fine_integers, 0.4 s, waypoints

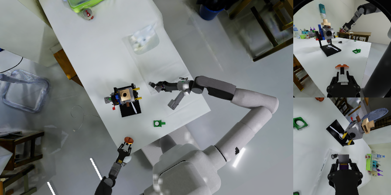R 417 -169 169, 45 57 -69, 73 21 65, 43. L 219 220 24, 50 -80 -34, -85 -53 1, 33. Camera 352 -34 1318, 5 -2 -100, -55 -84 -1
41706,-16864,16920,15037,23813,12067,4328,21921,22010,2432,19200,-10565,13432,3254

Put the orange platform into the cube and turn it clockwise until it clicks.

41718,-16853,16933,15042,23822,12061,52,22701,21086,2239,19177,-10562,13509,2802
